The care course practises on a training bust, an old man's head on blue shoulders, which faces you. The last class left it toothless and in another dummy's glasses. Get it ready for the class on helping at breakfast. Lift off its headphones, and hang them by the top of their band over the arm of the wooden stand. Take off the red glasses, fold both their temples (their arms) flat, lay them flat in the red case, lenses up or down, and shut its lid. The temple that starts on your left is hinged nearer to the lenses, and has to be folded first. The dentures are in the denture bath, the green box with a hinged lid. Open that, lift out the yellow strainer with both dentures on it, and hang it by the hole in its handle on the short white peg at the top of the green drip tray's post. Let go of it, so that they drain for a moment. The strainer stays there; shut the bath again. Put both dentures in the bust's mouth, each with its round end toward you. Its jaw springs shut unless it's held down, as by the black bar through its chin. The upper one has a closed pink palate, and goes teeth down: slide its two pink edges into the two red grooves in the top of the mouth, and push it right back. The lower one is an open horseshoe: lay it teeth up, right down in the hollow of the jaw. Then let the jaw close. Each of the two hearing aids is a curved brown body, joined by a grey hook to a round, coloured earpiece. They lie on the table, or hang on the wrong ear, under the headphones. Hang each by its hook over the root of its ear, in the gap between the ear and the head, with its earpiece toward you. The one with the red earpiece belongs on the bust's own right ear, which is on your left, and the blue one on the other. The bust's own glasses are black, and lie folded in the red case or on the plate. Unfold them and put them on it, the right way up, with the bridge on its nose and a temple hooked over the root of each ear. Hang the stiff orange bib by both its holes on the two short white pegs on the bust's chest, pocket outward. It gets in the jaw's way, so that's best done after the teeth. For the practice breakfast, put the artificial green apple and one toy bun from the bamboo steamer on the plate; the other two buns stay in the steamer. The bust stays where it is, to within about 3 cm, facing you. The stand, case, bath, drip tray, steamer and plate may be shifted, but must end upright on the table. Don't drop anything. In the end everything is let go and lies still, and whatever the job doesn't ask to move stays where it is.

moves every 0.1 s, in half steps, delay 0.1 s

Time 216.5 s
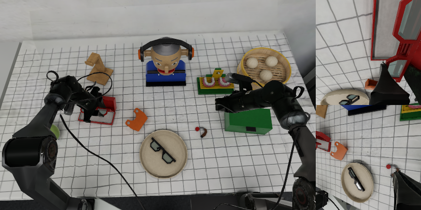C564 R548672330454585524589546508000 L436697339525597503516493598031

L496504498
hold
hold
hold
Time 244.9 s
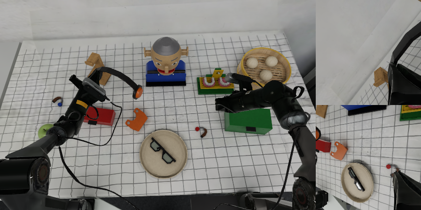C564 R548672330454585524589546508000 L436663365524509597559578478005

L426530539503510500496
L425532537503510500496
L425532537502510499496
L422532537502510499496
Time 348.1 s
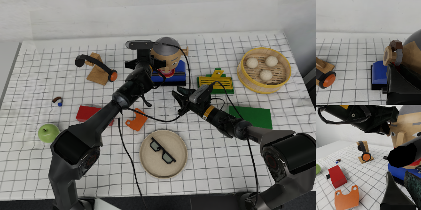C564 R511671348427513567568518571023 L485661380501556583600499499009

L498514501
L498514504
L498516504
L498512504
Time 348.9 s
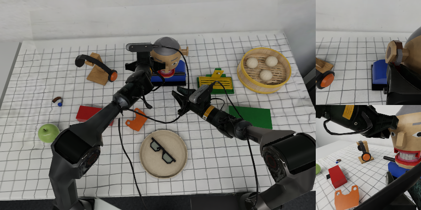C564 R511671348427513567568518571023 L485664381501556583600499499009

hold
L498502501501498502514
L498502501501498502511
L500502500500498500505
hold
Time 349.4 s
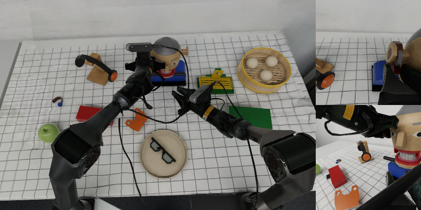C564 R511671348427513567568518571023 L485664381501555584600499500020

hold
hold
hold
hold
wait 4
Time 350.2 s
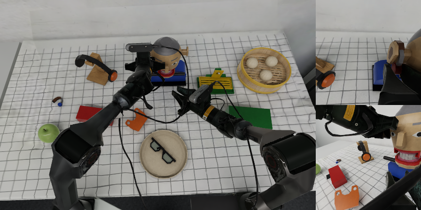C564 R511671348427513567568518571023 L484664381500555583600500500020

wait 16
L500500480
L500502460
L494502434500502503500
L492498418
L495494431
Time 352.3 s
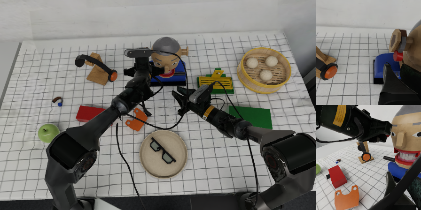C564 R511671348427513567568518571023 L483666374499557582600499501020

L470502455496508505506
L445512471490514510506
L440518481487516513500
L430522488485518514500
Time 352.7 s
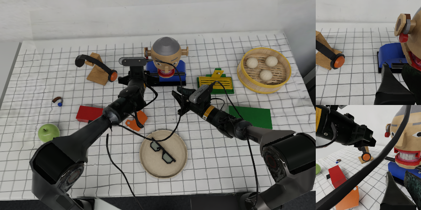C564 R511671348427513567568518571023 L477667367500559581600502498025

L428522492484520512500
L445516494489518509500
L445516494490516510500
L440518493489518511500
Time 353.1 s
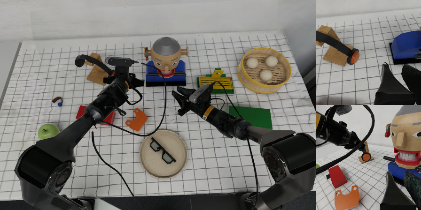C564 R511671348427513567568518571023 L466670366501566575599507492025

L432520494487520513500
L425522494485520514500
L425522494485520514500
L424522496485520514500
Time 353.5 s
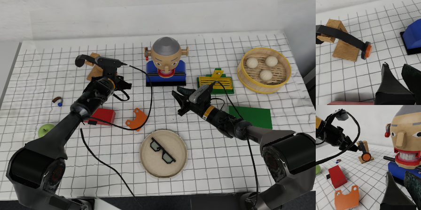C564 R511671348427513567568518571023 L453675365503574567598513482025

L445516494489514509500
L444518493487514510500
L437520493487514510500
L436520496486516511500
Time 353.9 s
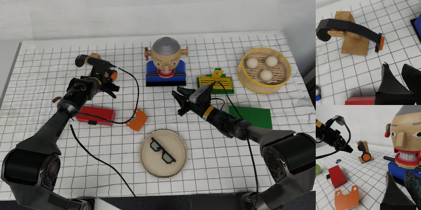C564 R511671348427513567568518571023 L442678364504579561595516473025

L430524498484516512500
L426526496483516513500
L421528495483516513500
L445522497487514510500
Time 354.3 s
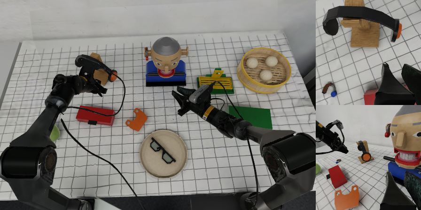C564 R511671348427513567568518571023 L429682364503585553592518465025

L445522497487514510500
L435522497486514511500
L424526496483516513500
L444520495487512510500
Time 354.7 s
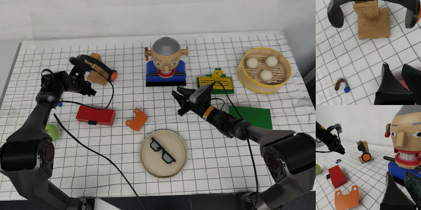C564 R511671348427513567568518571023 L419685363502589545588520457025

L444522495487514510500
L436524496486514511500
L424526496483518513500
L444520495486512508500
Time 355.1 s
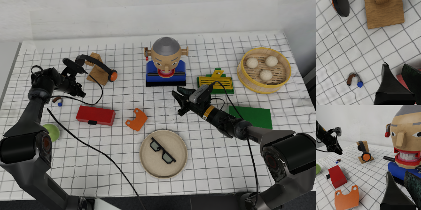C564 R511671348427513567568518571023 L408689363500592538584521449025

L440520493486514511500
L432522494484516512500
L418528492481518515500
L438522492484514512500
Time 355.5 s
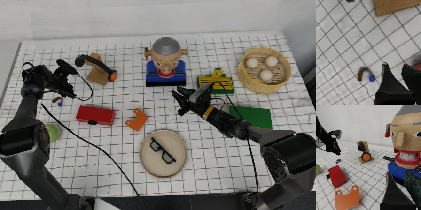C564 R511671348427513567568518571023 L398692363498595531579520442025

L437522490484514512500
L437520493484514512500
L434520493484514512500
L438520492486514511500
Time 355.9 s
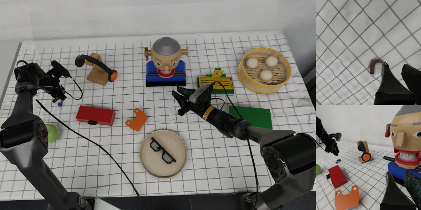C564 R511671348427513567568518571023 L389695363495597525575520436025

L458514492489510509500
L472518494492508506500
L480522497495506504500
L482524499495506504500
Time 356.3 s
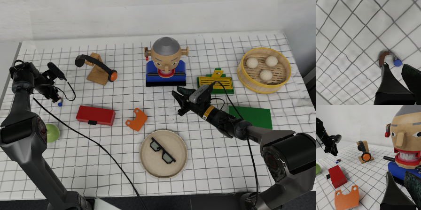C564 R511671348427513567568518571023 L380698362492598519570519431025

L483522501495504504500
L483518501498504504500
L484516499498504504500
L484516499498504504500
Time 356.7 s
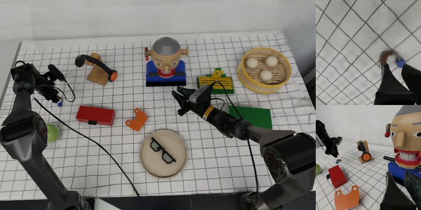C564 R511671348427513567568518571023 L379701362492598517570518431025

L484518502498504504500
L486512505501504504500
L488506504
L491502505
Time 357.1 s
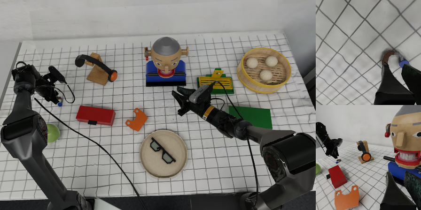C564 R511671348427513567568518571023 L378704362492599515569517430025

L492500503
L493500500
L493502500
L494502499
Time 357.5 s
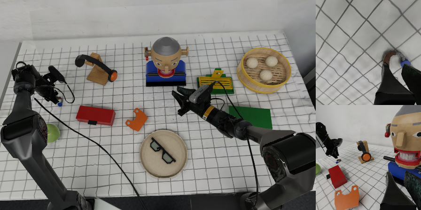C564 R511671348427513567568518571023 L377704362491598516569518430025

hold
hold
hold
hold
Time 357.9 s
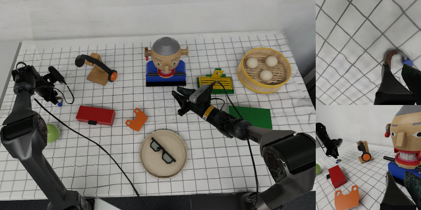C564 R511671348427513567568518571023 L377704362490598516568519429025

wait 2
L495512504499500498500
L494522505496500498500
L492530506495500496500
L494528505495500496500
L497524502496500495500
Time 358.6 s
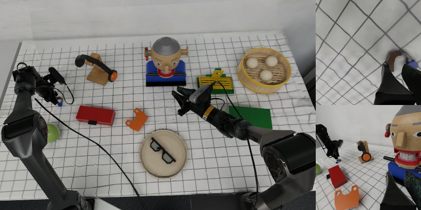C564 R511671348427513567568518571023 L376707363491598516568518429025

L498520501
L500520503496500495500
L504516502
L505516504
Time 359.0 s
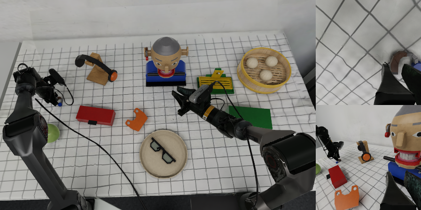C564 R511671348427513567568518571023 L374710363491599514568517428025

L505518504
L505516504
L507512502
L505508504
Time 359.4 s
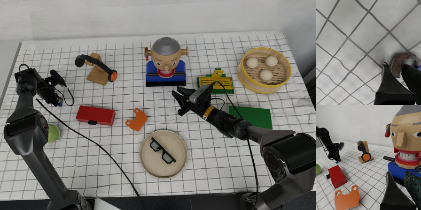C564 R511671348427513567568518571023 L374712363492599513568515428025

L505506504
L505504504
L505504504
L505504504
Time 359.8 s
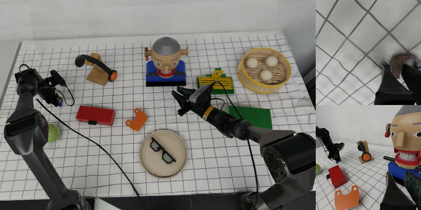C564 R511671348427513567568518571023 L374713363492599513568515428025

L504502502
hold
hold
hold
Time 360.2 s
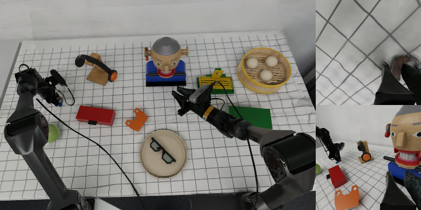C564 R511671348427513567568518571023 L374713363493599514568515428025

hold
L502502499497500500495
L500502500499500498495
L502502499499500498492
L502502499499500498492
L499500498500500500492
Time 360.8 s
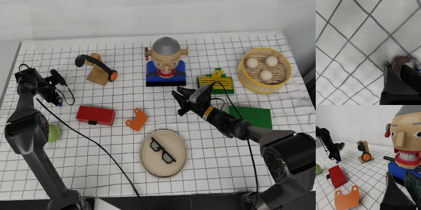C564 R511671348427513567568518571023 L375713364493599513568514428016

L499500498500500500494
L499500498500500500495
L499500498500500500495
L499500498500500500495
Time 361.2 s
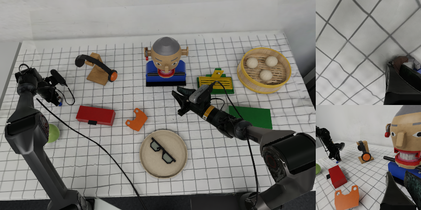C564 R511671348427513567568518571023 L375713364493599513568514428013

L499500498500500500506
hold
hold
hold
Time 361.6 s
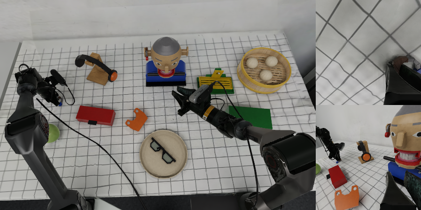C564 R511671348427513567568518571023 L375713364493599513568514428012

R474486492489502499506 L502484496501500502500
R449472483479504499506 L504466492504500505500
R441468482473506498500 L504458492505500506500
R452466507476514498500 L521440494511502504500
R465468527478522497500 L536430495517504502500
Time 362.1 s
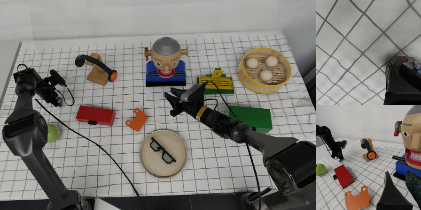C564 R503668345428521566569523569028 L376710361493599513568514428012

R477472535481524495500 L540432497518504501500
R479474529479522496500 L559440505520508493500
R476476521476518495500 L577450509519512485500
R469476516475518497500 L589454507520514480500
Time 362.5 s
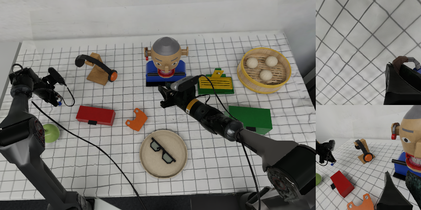C564 R499664350436531571577529557028 L382701359496598520568518428012

R477482510482512496500 L566466510515512486500
R471486495480504497500 L566464510515510486500
R461488482476500498500 L572462508518510484500
R452486477470498500500 L585456505520512480500
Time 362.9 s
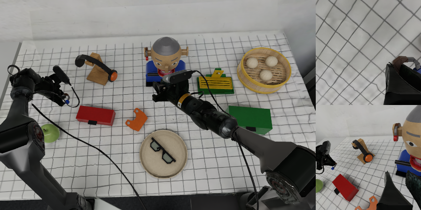C564 R494661351441539571581535548028 L393696358507596526565515426012

R463490481479498499500 L564464508515510486500
R461494472477494500500 L564462508515510486500
R454496463474490502500 L572460505515512483500
R443492453470486503500 L587456501517514479500
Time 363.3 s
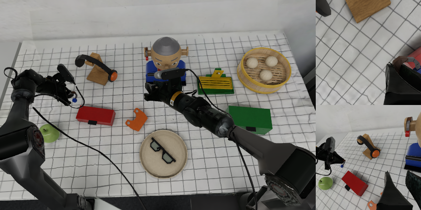C564 R488658347440547565580541544028 L403691358518593532563514424012

R456496463478488501500 L566466504516510485500
R459506479484490499500 L566464504516510485500
R458518494490492497500 L574462504517510482500
R453522501492492499500 L585456503517512479500
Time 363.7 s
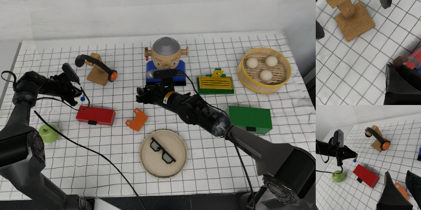C564 R481656341436552557577547544028 L413687357528589536561512421012

R466518501493494500500 L566464504513510485500
R478510497496496498500 L565462503513510485500
R488504497 L573460500515510483500
R492504499 L586456497517512479500
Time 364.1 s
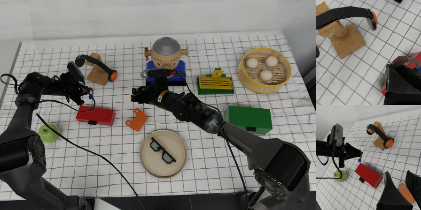C564 R477658342435553554576550543028 L423683357539583539558512419012

R493506498 L566464500513510485500
R494506499 L566464500515508483500
R494504499 L573460500515510481500
R497502500 L586456497516512478500
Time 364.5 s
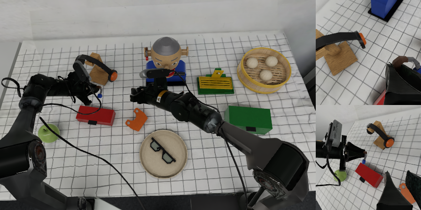C564 R476659342435554553576550543028 L434678356549576542554511417012

L566462500513510485500
L566462497512510483500
L573460497514510482500
L582458495514510479500
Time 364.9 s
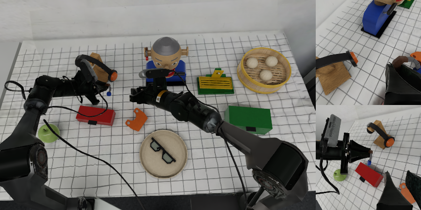C564 R476659342435554553576549543028 L446673355560567544550511414012

L566464497512508483500
L556466497512506486500
L549468498510506487500
L547470499511506489500
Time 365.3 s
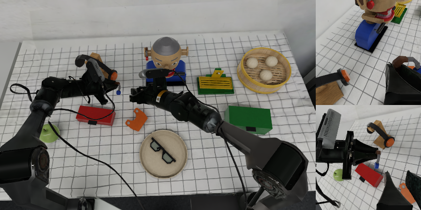C564 R476659342435554553576549543028 L456668354568559544547511413012

L542474498510506490500
L536476498508504491500
L529480498507504492500
L527480499505502494500
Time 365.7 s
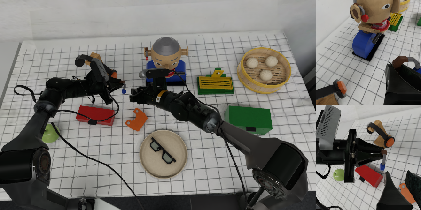C564 R476659342435554553576549543028 L461666354572553544546512412012

L524480499506502495500
L526482498505502494500
L524482499506504495500
L520484500505502496500
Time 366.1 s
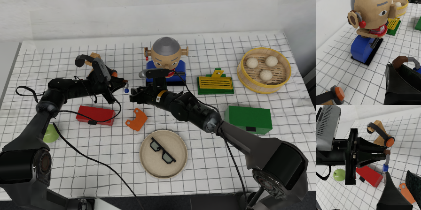C564 R476659342435554553576549543028 L464665354574551544545512411012

L514488499
L510488500
L508490501
L508490501
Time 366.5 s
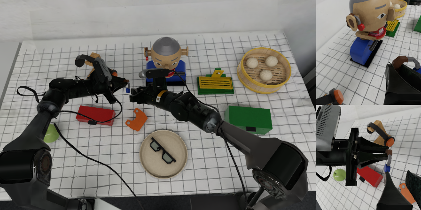C564 R476659342435554553576549543028 L465664354575550544544512411012

L508490501
L507490500
L504492499
L503494500
hold
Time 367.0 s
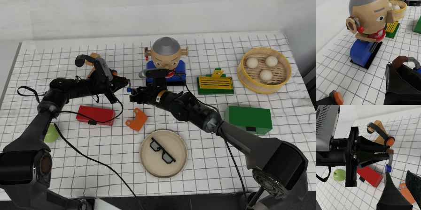C564 R476659342435554553576549543028 L466663354575549545544513411012

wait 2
R488506501493504500500
R478512504487508500500
R481512505486508501500
R484514505487508500500
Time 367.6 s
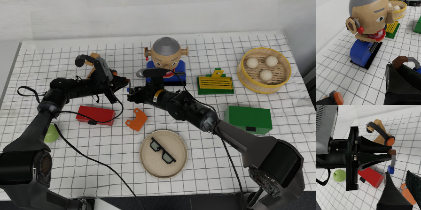C564 R474660342436556552577550541028 L466663354575549545544513411012

R485512507490508500500
R485512507490508500500
R488510504493506500500
R488510504494504499500
